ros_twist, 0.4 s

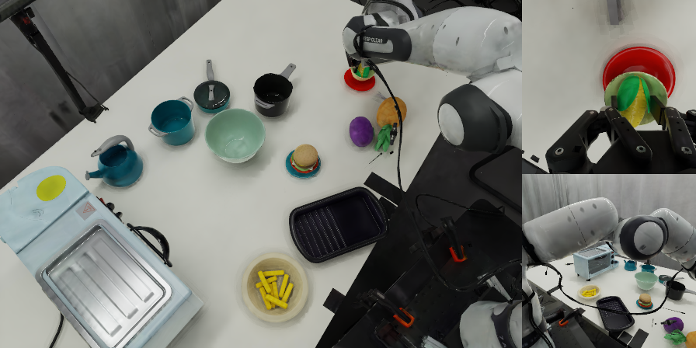R 704 -389 43, 7 -15 -99, 51 85 -10, 47. Camera 287 389 890, 35 -29 -89, -64 -77 0

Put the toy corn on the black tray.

twist: {linear: {x: 0.000, y: -0.003, z: 0.000}, angular: {x: -0.03, y: 0.01, z: 0.07}}
gripper: {position: 0.043}
